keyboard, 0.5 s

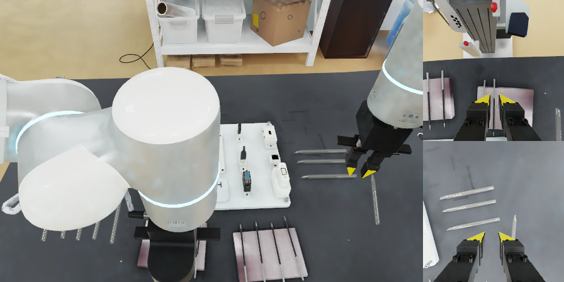R 313 534 377, 0 100 1, 98 0 -19, 22. L -59 538 202, 0 100 0, -100 0 2, 14. Camera 592, -1 75 66, 100 1 0

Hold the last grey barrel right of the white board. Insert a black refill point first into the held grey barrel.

R> d12 s19 q58 z2
